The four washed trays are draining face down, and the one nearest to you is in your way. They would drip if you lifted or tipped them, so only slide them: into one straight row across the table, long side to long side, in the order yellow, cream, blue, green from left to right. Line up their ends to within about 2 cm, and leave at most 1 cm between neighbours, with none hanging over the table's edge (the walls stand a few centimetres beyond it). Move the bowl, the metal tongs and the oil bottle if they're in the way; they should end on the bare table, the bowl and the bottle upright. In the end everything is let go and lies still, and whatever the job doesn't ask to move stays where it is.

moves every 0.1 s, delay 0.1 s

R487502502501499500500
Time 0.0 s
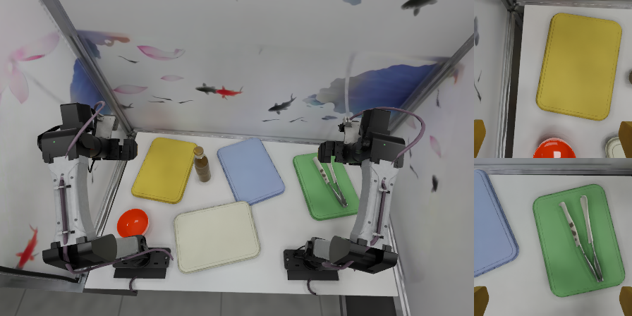C559 R584669352501589546600502496094 L407667355499587549600502498094

R473505503501497499500
R451506506503492499500
R438504507505490499500
R430504507506488500500
R428506507506487500500
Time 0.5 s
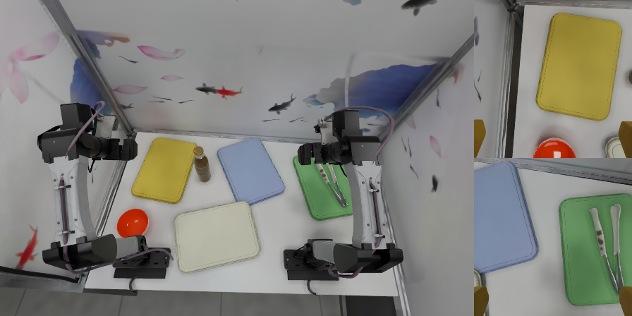C559 R565673355493588547599501513094 L407667355499587549600502498094

R427507507505486501500
R427508508504486501500
R425511510503485501500
R424514510502484500500
R424512509503483501500
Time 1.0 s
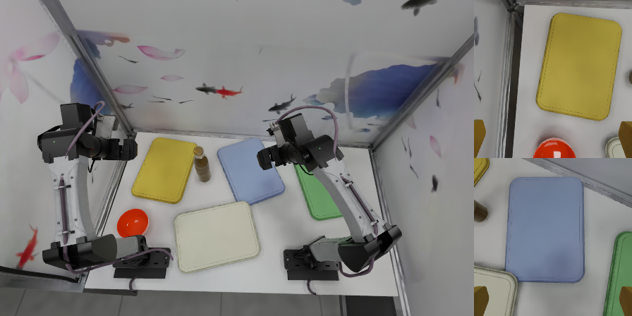C559 R532676357477585548591501541094 L407667355499587549600502498094

R423508509504483502500
R422502510505482503500
R419498511506481504500
R418497511506481505500
R419498509505480505500
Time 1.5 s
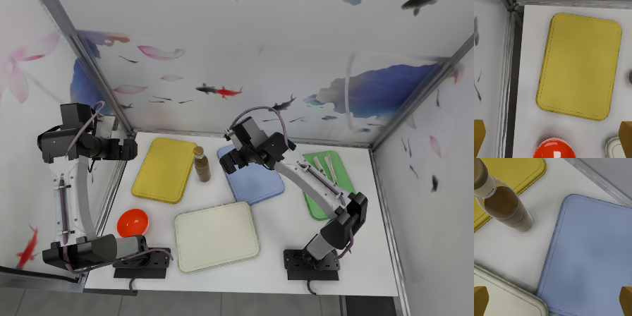C559 R496684361464583542576500565094 L407667355499587549600502498094

R430497508504483505500
R441495508504487505500
R463491505504492504500
R478487503503495504500
R488486501503497504500
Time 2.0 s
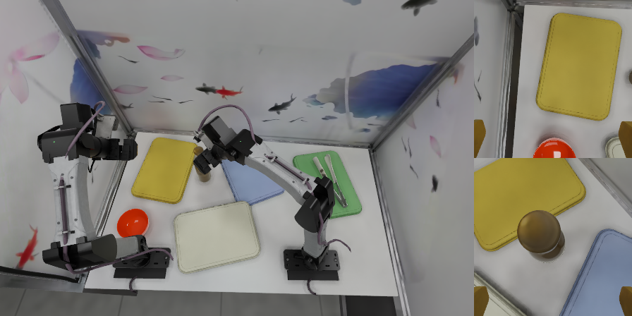C559 R478688363457582538566500575094 L407667355499587549600502498094

R490486501502498504500
R491489500502498503500
R491489500502498504500
R491490500502498503500
R491490500502498503500
R491490500502498503500
R491490500502498503500
R491490500502498503500
R491490500502498503500
R492491500501499503500
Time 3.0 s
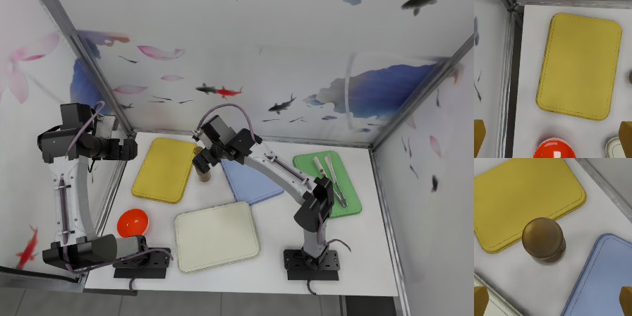C559 R477686364456581539565499576094 L407667355499587549600502498094

R494495500
R497498500
R498500500
R498500501
R498500500
R498500500
R498500500
R498500501
R498500500
R498500500
R498499500
hold
R495516502499500499500
R493533504497499498500
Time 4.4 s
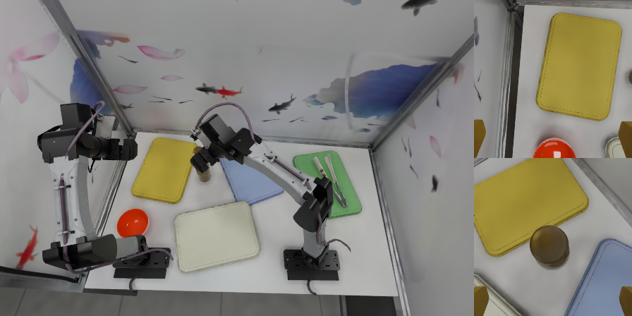C559 R475684364453579539564500577094 L407667355499587549600502498094

R490546506496499496500
R490556506495500494500
R490551506496500495500
R492545505497500496500
R495522503498500498500
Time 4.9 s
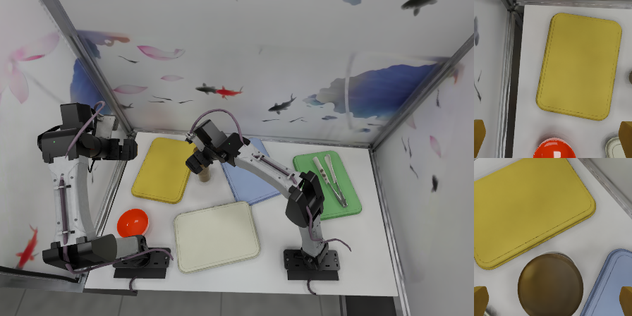C559 R468698368453580538564500577094 L407667355499587549600502498094

R498505502500500500500
R500498501500500501460
R500497501500500501460
R500497500500500501460
R500497501501500501460
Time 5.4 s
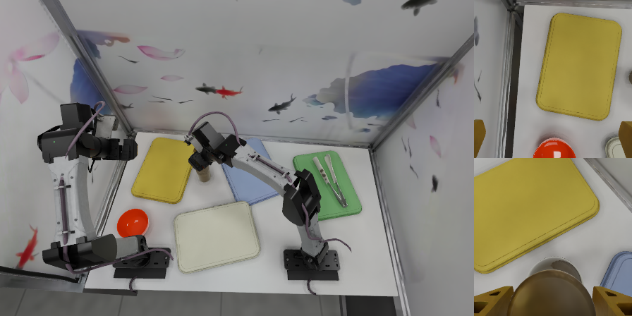C559 R467700369454580538563500577050 L407667355499587549600502498094

R500497501501500500460
R500497500500500500462
R500497501500500501462
R500497501500500501462
R500497500
R500497500
R500497500
R501497501
R500497500
R500497500
R500497501
R500497500
R500497500
R500497500
R500497500
R500497501
R500497500
R500497500
R500497500
R500497500
R500497501
R500497501
R500497500
R500497500
R500497500
R500497501
R500497500
R500497500
R500497501
R497485503502500503490
R494472506504500505490
R491452508506500507490
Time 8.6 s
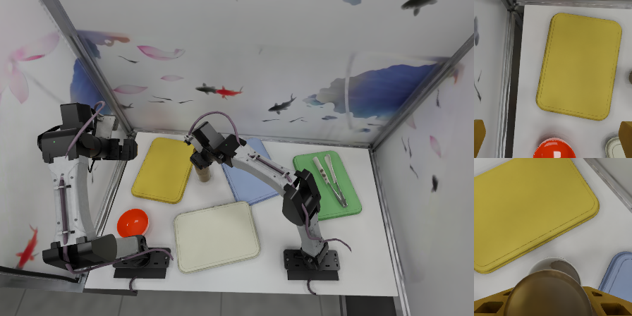C559 R467700369454580537563500577039 L407667355499587549600502498094

R489432510509501510490
R494417510510502511490
R501410508511503510490
R526424499509507508490
R548441494509512506490
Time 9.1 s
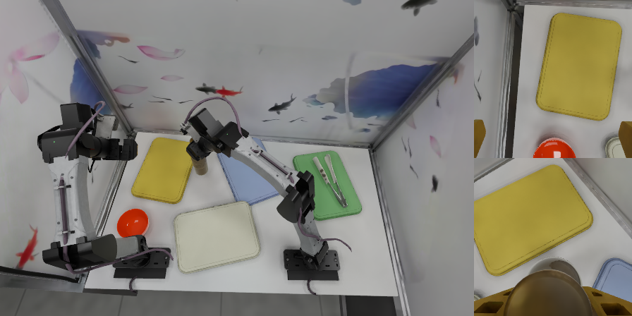C559 R466683370452578539563500577039 L407667355499587549600502498094

R572457484507516504490
R589457480508520505490
R595455480510522507490
R594458480510522508490
R591467479509521507490
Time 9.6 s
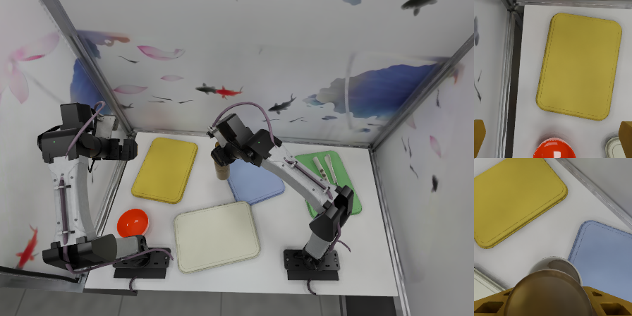C559 R493678360459579545574500567039 L407667355499587549600502498094

R589476478508521506490
R588482477507521504490
R589485476506522503490
R589486476506524503490
R587488477506525503490
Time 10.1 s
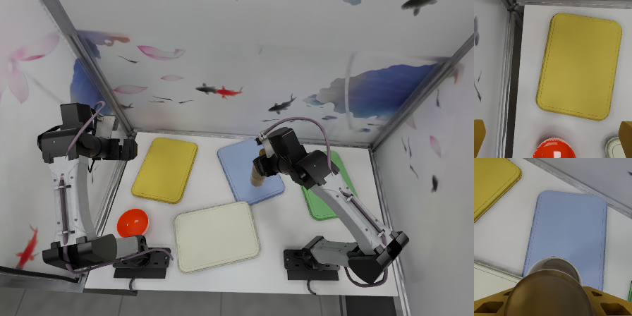C559 R528674350469577556588501547039 L407667355499587549600502498094

R586490476506527502490
R584493476506529502490
R582495476505531501490
R580496476505533500490
R580498476504535499490
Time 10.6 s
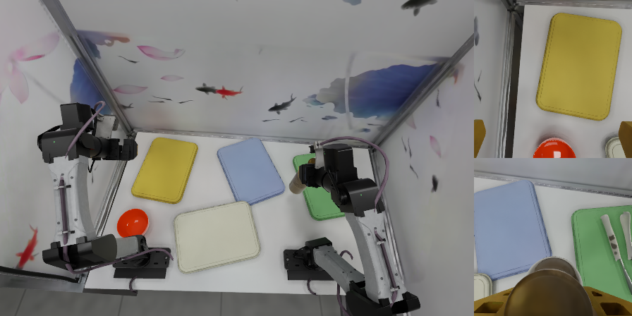C559 R568673340498575566600502500039 L407667355499587549600502498094

R580499475504538499490
R580500471503539498490
R578501468502540497490
R571503462501539497490
R565504458501538497490
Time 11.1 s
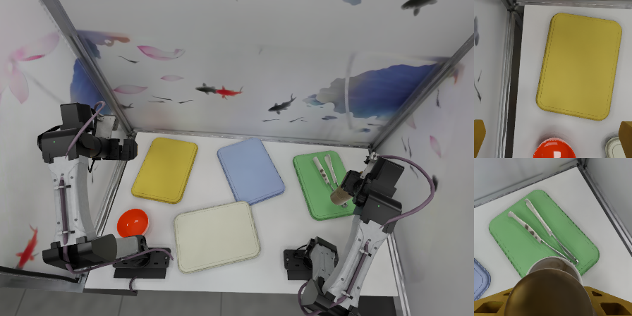C559 R603674327538575554581501442039 L407667355499587549600502498094

R557505452502536497490
R550506447501535496490
R544507442500535496490
R541506440500534496490
R536508445500530496490
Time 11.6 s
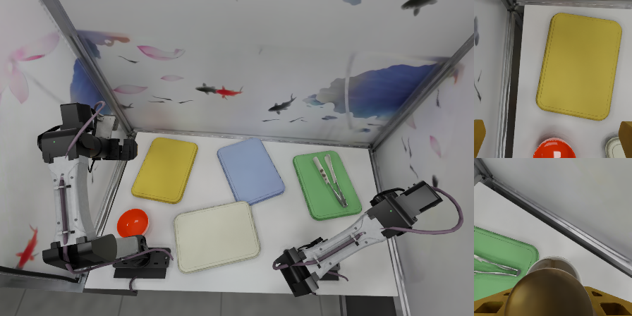C559 R624677307559575529544501410039 L407667355499587549600502498094

R531512453499526497490
R520519468499518497490
R513522478500513497490
R506524486500508497490
R502524490500506497490
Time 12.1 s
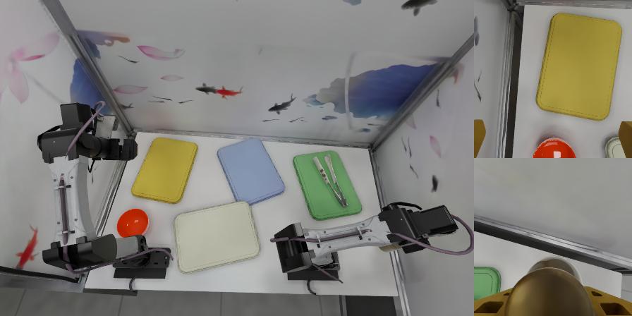C559 R634686293564576512518500402039 L407667355499587549600502498094

R497523493500504498490
R493523493500504499490
R490522493499504502490
R490520493499503503490
R494510494499503501490
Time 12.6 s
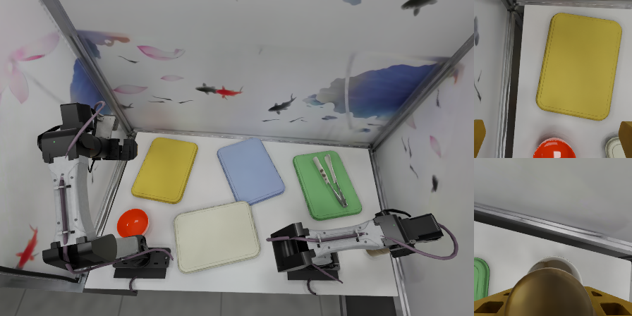C559 R632699292560580510517500401039 L407667355499587549600502498094

R496504494499503499490
R497504495499503499540
R497504495499503499540
R491493494499503500540
R484485493499504501519
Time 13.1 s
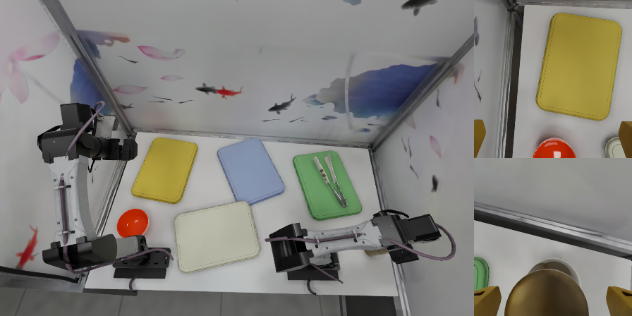C559 R631699292560579510516500401078 L407667355499587549600502498094

R477465493500502500513
R475448494500501497505
R470452507500491498500
R467464518500481499500
R460485536498464503500
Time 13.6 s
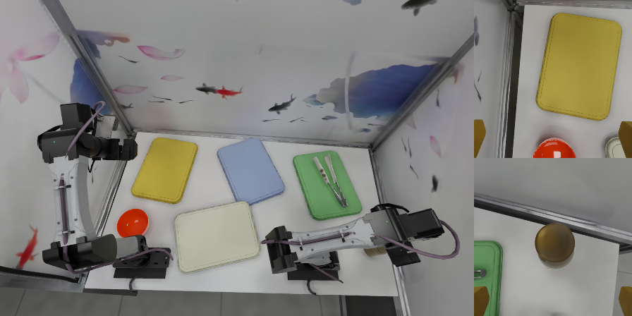C559 R620684291558580513520501402093 L407667355499587549600502498094

R455499550496452505500
R451507558494444506500
R450510558493442506500 L501500500500502500500
R450511556492442505500 L514510503498511501500
R450514556490440505500 L526519506495520501500
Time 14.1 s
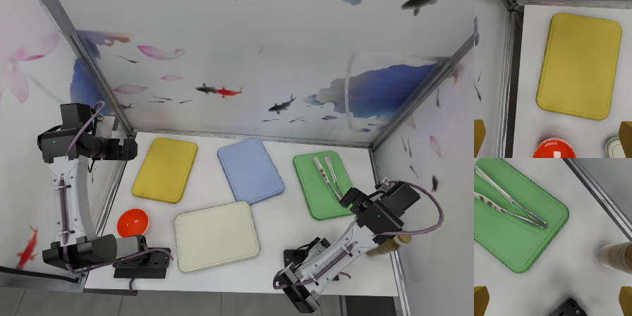C559 R600683314531585542580500440093 L407668355499587549600502497094

R448517548488439502500 L544535511492532502500
R447519541489439500500 L554544515490539503500
R446523529489443498460 L561551515488543505500
R445527519489446497460 L561551515488544506500
R443534504489446494460 L560551514489545508500
